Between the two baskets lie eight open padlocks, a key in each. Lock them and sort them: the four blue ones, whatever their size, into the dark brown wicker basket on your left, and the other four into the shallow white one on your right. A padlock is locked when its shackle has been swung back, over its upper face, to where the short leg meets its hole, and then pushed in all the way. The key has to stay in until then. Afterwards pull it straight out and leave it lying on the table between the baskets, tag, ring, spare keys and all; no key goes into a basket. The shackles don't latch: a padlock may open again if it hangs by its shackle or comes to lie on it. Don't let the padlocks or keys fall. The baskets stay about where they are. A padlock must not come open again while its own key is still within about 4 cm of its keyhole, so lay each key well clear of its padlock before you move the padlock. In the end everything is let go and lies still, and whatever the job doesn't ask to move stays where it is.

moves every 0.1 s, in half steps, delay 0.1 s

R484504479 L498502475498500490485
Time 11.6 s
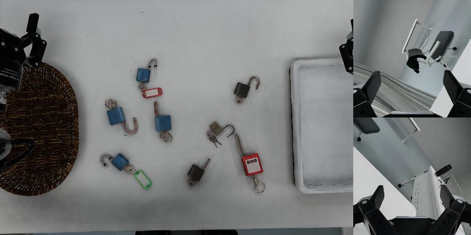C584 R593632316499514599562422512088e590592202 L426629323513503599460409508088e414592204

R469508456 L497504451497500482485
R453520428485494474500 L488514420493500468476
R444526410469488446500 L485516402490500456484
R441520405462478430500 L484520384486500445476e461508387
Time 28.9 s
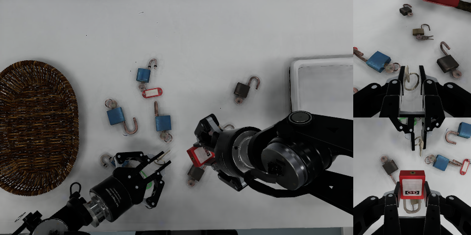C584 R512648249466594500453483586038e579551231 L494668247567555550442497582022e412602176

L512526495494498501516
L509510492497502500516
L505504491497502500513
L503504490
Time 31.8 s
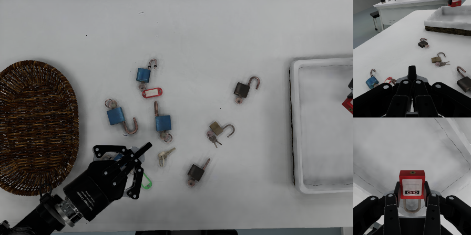C584 R594655275504600507428497569038e588551227 L487647254572532562442478579000e405596172

R509580495499496494490
R499566492
R498552493
R498528496498500499514
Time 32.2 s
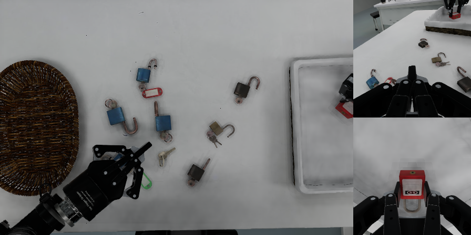C584 R597669275506600508426500567038e582567226 L487647254572532562442478579000e405596172

R498514493498500499514
R501502498500500500512
hold
R503502497e494508498
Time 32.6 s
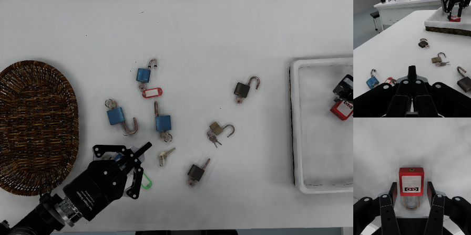C584 R596671275506600507426500567050e580572225 L487647254572532562442478579000e405596172

R503502497e494508498
Re494510498
hold
hold
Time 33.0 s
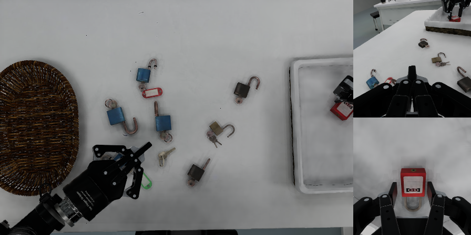C584 R597671275507600507426500567051e580572225 L487647254572532562442478579000e405596172

hold
hold
hold
R500472500
R500446500
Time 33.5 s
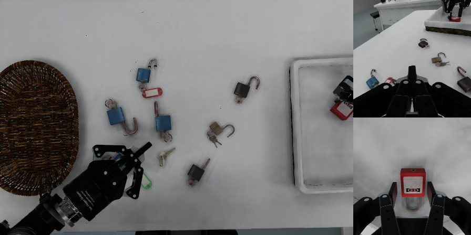C584 R596671274507600507426500567051e581569225 L487647254572532562442478579000e405596172

R493410499500500500500
R481396492499498502500
R441424477499496502500
R405460461499494502500
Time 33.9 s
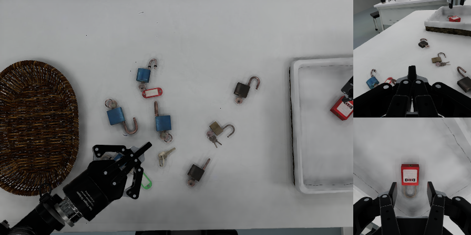C584 R592655272506600506425501566051e586549228 L487647254572532562442478579000e405596172

R378488447496492505500
R380496451499492504500
R378502447496490505500
R377504445496490505500
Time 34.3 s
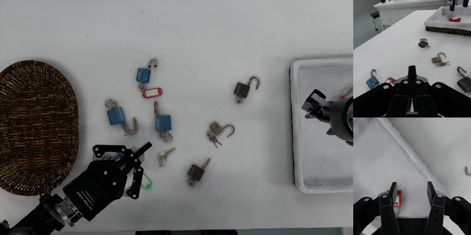C584 R569653263504600506422499563051e581539230 L487647254572532562442478579000e405596172

R378508447497490503500e434492518
R379510442496490502500e425498519
R380512445496488502500
R378516444496490505500
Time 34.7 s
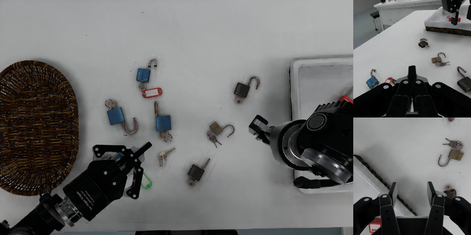C584 R544654252501600504419498559051e569538233 L487647254572532562442478579000e405596172

R381518443497492503500
R382520439496492502500
R394528444496492502500
R407534452496492502500
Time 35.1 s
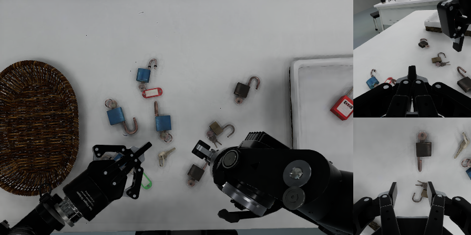C584 R522657243498600503417497555051e557543235 L487647254572532562442478579000e405596172

R446544468
R477552484
R498534490
R500512490
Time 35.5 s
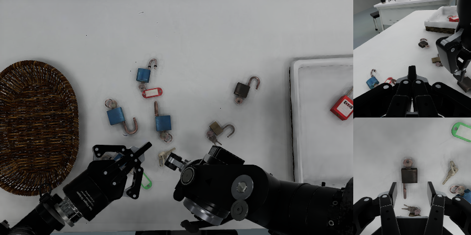C584 R509666238497600502414497552051e549554233 L487647254572532562442478579000e405596172

hold
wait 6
R500518500
R498536499
R501538493
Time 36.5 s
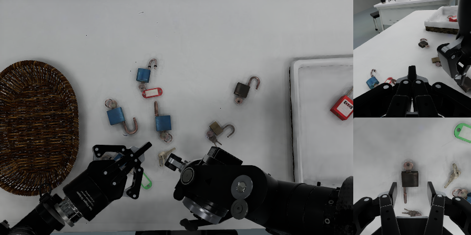C584 R509668238498600502414497552051e550557233 L487647254572532562442478579000e405596172

R501532493
R500522497
R499514494
R500506497500500500460
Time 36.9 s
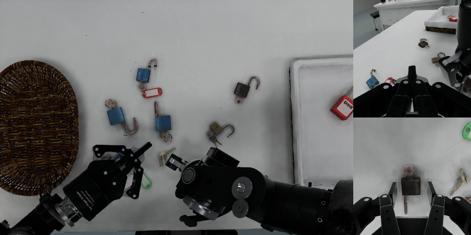C584 R509674237498600502415497552051e552566231 L487647254572532562442478579000e405596172

R501502498500500500460
R500500500500500500462
R500500500500500500469
R500500500500500500469
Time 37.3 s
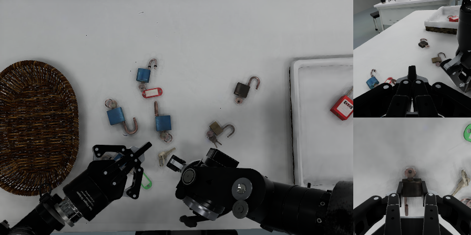C584 R509675237498600502415497552031e553566231 L487647254572532562442478579000e405596172

R500500500500500500469
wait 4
R500474500500498500490 L501500498
R500448500500494500490 L503500500
R498442506503452505490 L500502500
R499450507505412509490
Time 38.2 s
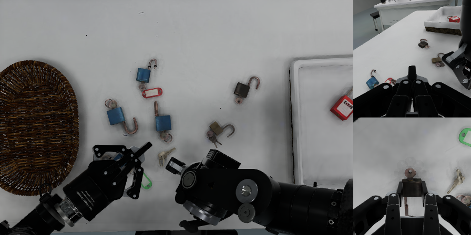C584 R509669236497600501410497544031e554562232 L487647254572532562442478579000e405596172

R505458509508402509490
R505462512511402509490
R505464512512404510490
R504466514514404511490
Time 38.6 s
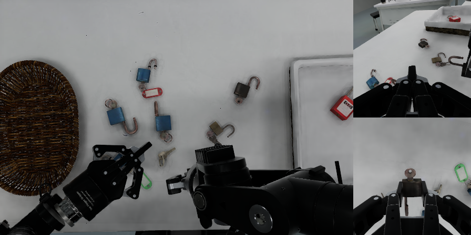C584 R509661237488599501405488472031e554549234 L487647254572532562442478579000e405596172

R506470515516404508490
R507472516518406510490e530480501
R508474519520406511490e540488502 L510482488500504500500
R511478522521404512490 L518464476498508499500
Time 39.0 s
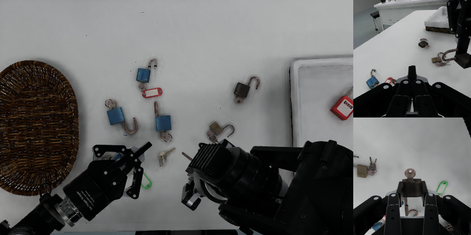C584 R510655241478598502449491414031e555542234 L488646254572532562443478579000e404595172

R512480523524404509490 L527452468497516497500
R511478527526406509490 L535446467494520498500
R510478532528410510490e520484498 L539470493497516497500
R514476537529414509490e527488499 L540498517500512497500
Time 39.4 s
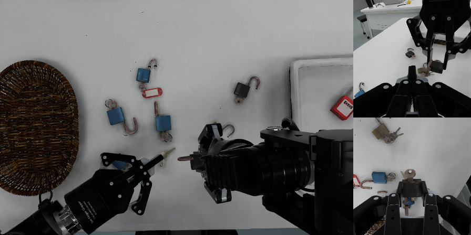C584 R512651246469595501521508402031e557537234 L494638248579532552451481585000e402593173

R509486523516456506490 L527506514
R506496508503492500490 L511496506
hold
hold
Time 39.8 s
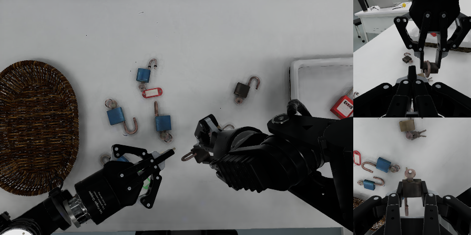C584 R513649250465594501547518413031e560536234 L498638250581531549454482587000e405595178

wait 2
L523512513
L547522528
L540512520
L522502508
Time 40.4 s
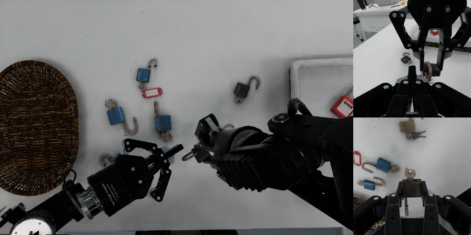C584 R513648250466594501547518413031e560536234 L503641253581532549455482587000e408598180

L514504486
L519504471
L520508462
L519510461
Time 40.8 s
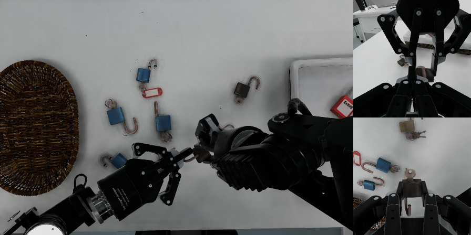C584 R513648250466594500547518413031e560536234 L507641251581532549455481587000e410600180

L514514467
L510518472
L503518484
L498518493
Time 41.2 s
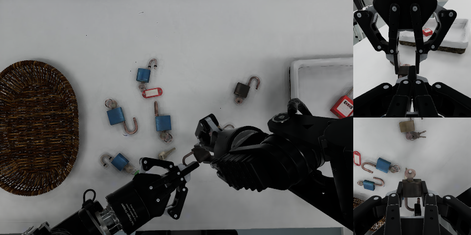C584 R513648250466594500547518413031e560536234 L510644244581532549455482587000e411601176

L496512499
L496510499
L493498496
L487486494
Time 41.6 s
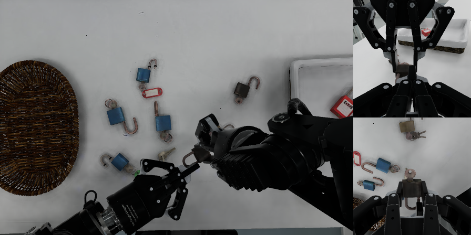C584 R513648250466594500547518413031e560536234 L510645243582531549455482587000e411601175

L468482495
L455486494
L462508499
L473524504
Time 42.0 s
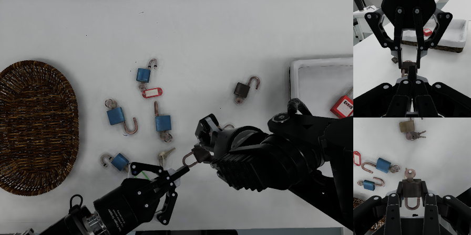C584 R513648250466594500547518413031e560536234 L504642242582531549455482587000e407598174

L492524509
L508516512
L518510512
L517512511
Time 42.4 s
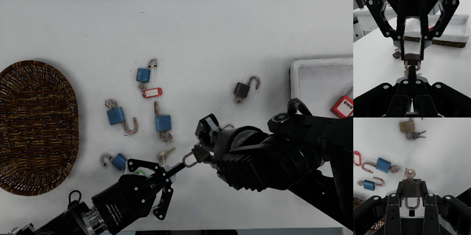C584 R513648250466594500547518413031e560536234 L503645244581532549454482587000e408598174

L509508508
L503504503
R497498497 L486500491
R497498497 L471496484
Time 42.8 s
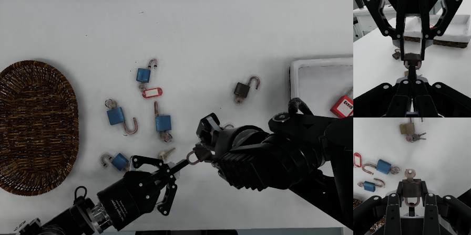C584 R514649250466594501547518413031e560536234 L505647245581531549454482587000e409599175

L461490478
R504502501 L458486476
L471492484
L488500495
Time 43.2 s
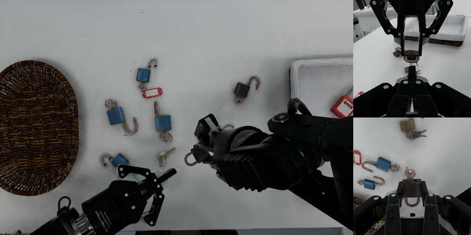C584 R513648250465594500547518414031e560536234 L498645241581531549455482587000e405596172

hold
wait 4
R500500500489534501490 L505500504500500500514
R500500500476568501490 L512502505500500500512
R498500499467590502490 L518500507500500500520
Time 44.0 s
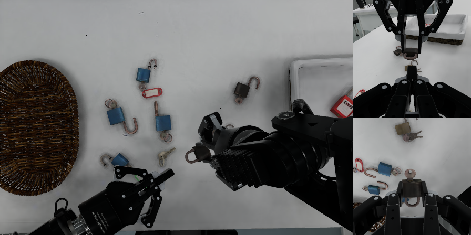C584 R513648250466594501530512405031e562537234 L498645241581532549454482587007e404595172

R500500500462604502490 L519500505500500500513
R500500500460606501490e552540496 L513500503500500500519
R500500500460606501490e552544494 L507500501500500500513
R500502500462608502490 L503500500500500500519
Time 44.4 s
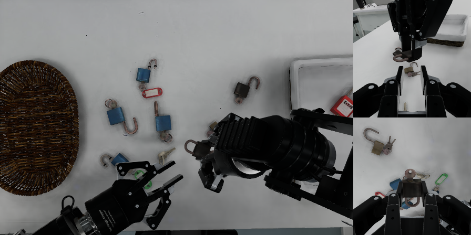C584 R513648250467594501464489407031e569542234 L501645242581532549454482587027e406596172

R503502500460608501490 L503500500500500500514
R501502498460606501490 L503500500500500500508
R500502503463606501490
R500500500462608502490
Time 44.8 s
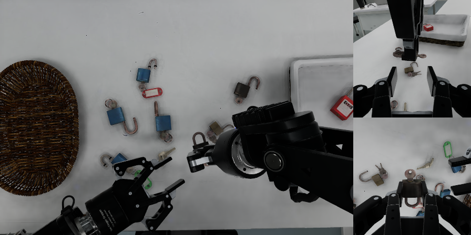C584 R513648249467594500410468470031e576549232 L501645242581532549454482587046e406597172

R500500497460606501490
R501502498463598501490
R500500500466594500490e504504498
R500500497472578500490e500496500 L516506508
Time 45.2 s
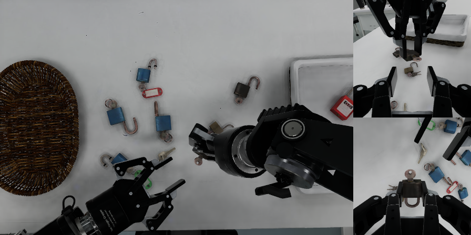C584 R513648249467594500425474561031e580554230 L501645242581532549454482587047e406597173

R499498504480562499490 L532512518
R496498502489534501490 L536512522
R498500499496508502490 L533510522
R496498502e486480507 L527508517
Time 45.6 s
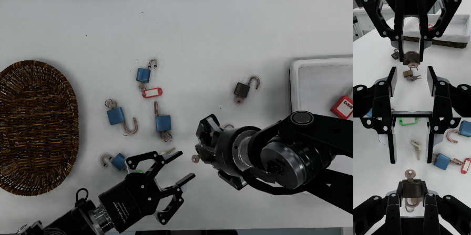C584 R513648249467594500452484586031e581555230 L506647244581532549454482587047e410600175

Re484474510 L524506515
R498496509 L512504507500500500460
R496498505 L503502503500500500460
L499502502500500500467
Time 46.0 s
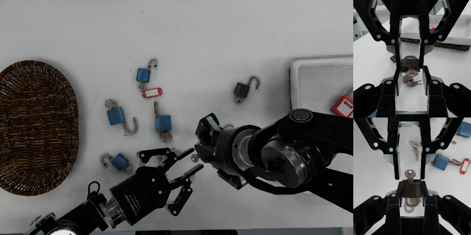C584 R512648250466594499452484586031e579552231 L510648247581532549454482587025e414602178

L499502502500500500484
L499500502500500500484
L499500502500500500484
hold
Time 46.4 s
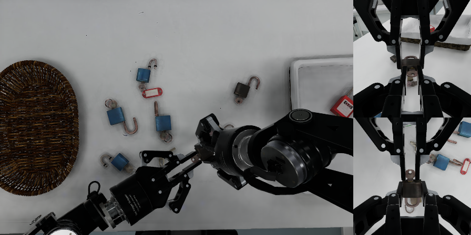C584 R513648250466594499453484587031e579552231 L510648247581532549454482587017e414602178

hold
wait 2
L494498498
L489498494
L480494489
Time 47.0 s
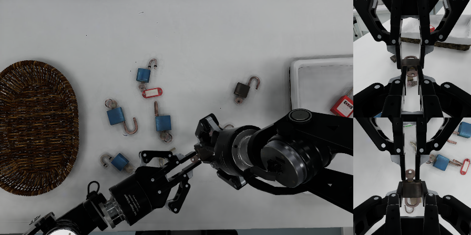C584 R512648249466594499453484587031e579552231 L510648247581532549454482587017e413602178

L474492484
L470492480
L465490479
L474528463492502506490
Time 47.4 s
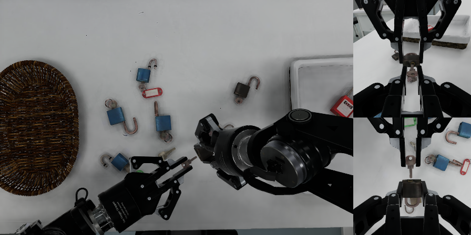C584 R512648249466594499453484587031e579552231 L505646244581531549454482587017e410600175

L485564446483502512490
L519584467474504515490
L550586499472504516490
L557568519477502512490
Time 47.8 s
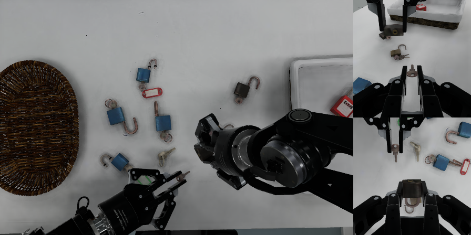C584 R512648249466594499453484587031e579552231 L503658237579544544457489589017e409599174

L549560517481502510490
L532550511488502505490
L522540508492502504490
L512522502496502502518
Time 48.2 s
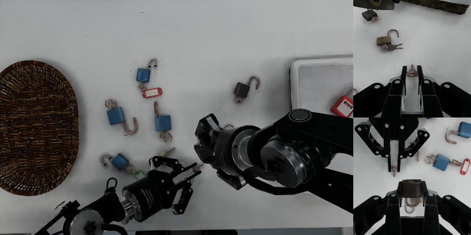C584 R512648249466594499453484587031e579552231 L511673241575556536458499591017e421606183

L508504499500500500518
L504500495500500500514
L502500494
L502500494
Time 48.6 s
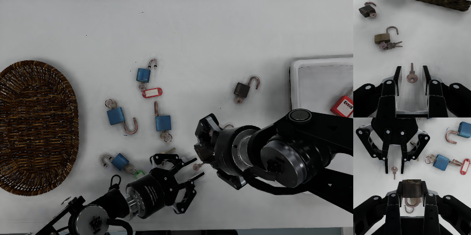C584 R512648250466594499453484587031e579552231 L512674241574557535458499591033e423606184

L502502494
hold
hold
hold
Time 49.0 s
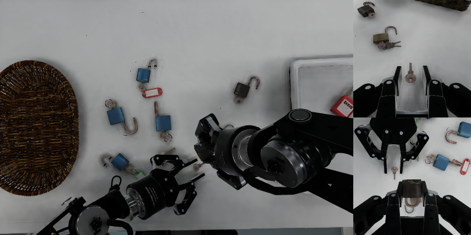C584 R512648250466594499453484587031e579552231 L512674241575557535458499591033e423606184

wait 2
R533500498501500498490 L494478498504500498500
R565502499501500496490 L490456497509498495500
R600502502502500491490 L469442506518494491495
R618500501502500488490 L456434513522492489495
R631500501500502487490e547458474 L437436526527490489483
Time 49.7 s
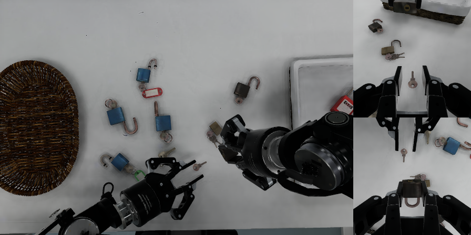C584 R528649249471596500451485586031e587548228 L510664241577549541456493590031e417604180

R631500504502502488490e542458475 L427438536531488487485
R629498507504500485490 L431456534522490492477
R630500503503500484490 L444466527514494496484
R629500500501500486490 L470480517507496498495
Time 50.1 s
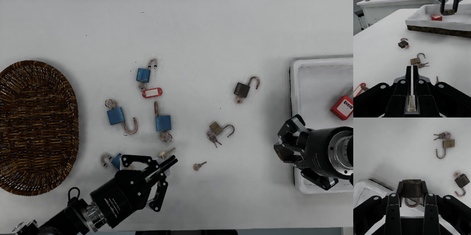C584 R552650249480598501450489586031e595541223 L499653247577535553450482585005e409600174

R632502503501502486490 L488496505
R631504504501502486490 L496498502
R632506503501500486490e516490484 L496498502
R611536501502502488490e502514501 L495500503
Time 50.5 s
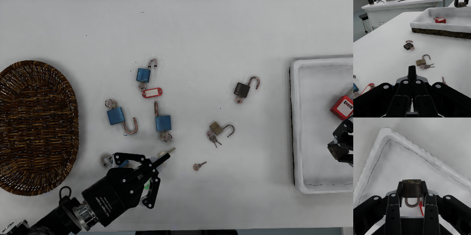C584 R582651249492600501448494585031e602539217 L496650248577532555448480583000e408598174

R586562506503500490490 L497500503
R542580496498498493490
R511584493498500496490
R491570495
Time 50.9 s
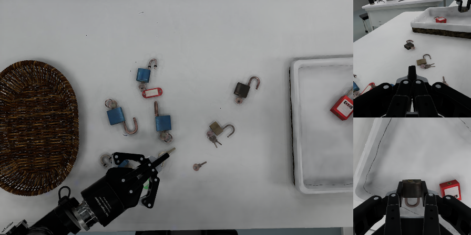C584 R598663250499600503448497585031e601547218 L495650249577532556448480583000e408598173

R492554494
R493528499499500502514
R493510499499500502513
R494502501500500500510
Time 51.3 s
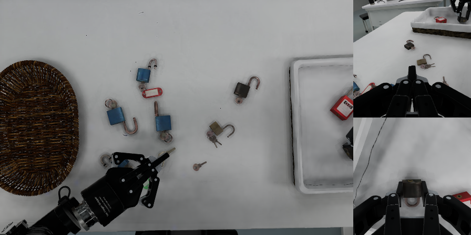C584 R598672250499600503448497585037e598555220 L495650249577532556448480583000e408598174

R496502499
R493500499
R496500499
hold
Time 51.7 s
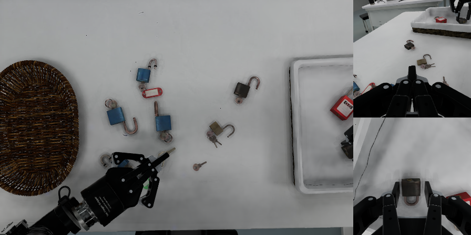C584 R597672250499600502448497585043e598554220 L495650249577532556448480583000e408598174

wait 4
R499474502
R499448502
R498420506
R488404505501498498500
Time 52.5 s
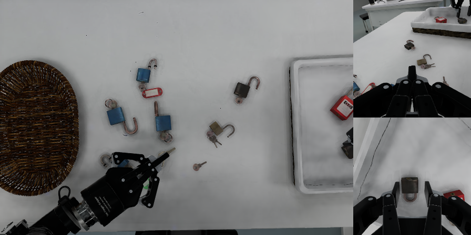C584 R596665249498600502448498585043e599549220 L495650249577532556448480583000e408598174

R442426517503496500500
R403456524503496500500
R377484523500492503500
R374498524502492501500
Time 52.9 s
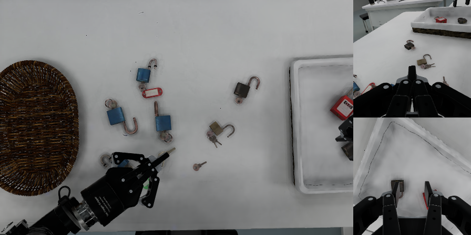C584 R582653252499600503446497584043e597539221 L495650249577532556448480583000e408598174

R375504519500492500500e421506549
R372506517499492502500e411506548
R376508525501490498500
R374512524501490498500
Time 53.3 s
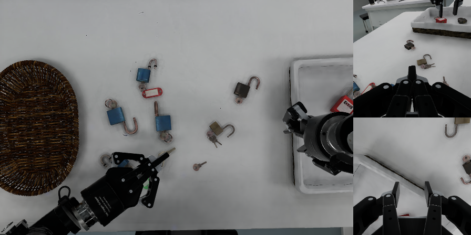C584 R556653256498600502443497582043e582541229 L495650249577532556448480583000e408598174

R374520521500492500505
R378528516500494500505
R393536513
R406542511500496500500e412552500
